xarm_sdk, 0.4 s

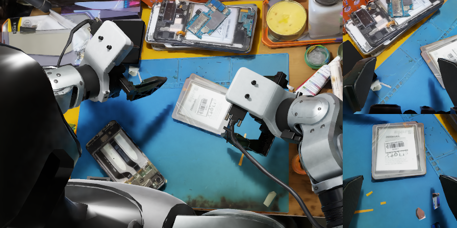R 214 -97 35, 24 73 -64, 94 -35 -6, 82. L 270 49 72, 52 -53 -67, -70 -72 2, 70. Camera 5 -201 729, 26 28 -92, 13 -96 -26
right.set_servo_cartesian([214.1, -96.9, 34.7, -175.0, -50.0, 65.6])
right.set_gripper_position(850)
left.set_servo_cartesian([270.5, 49.2, 72.3, 178.3, -47.9, -43.0])
left.set_gripper_position(726)

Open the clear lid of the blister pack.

right.set_servo_cartesian([214.1, -96.8, 34.7, -174.9, -50.0, 65.7])
left.set_servo_cartesian([278.6, 25.8, 72.8, 176.3, -50.1, -48.2])
left.set_gripper_position(724)
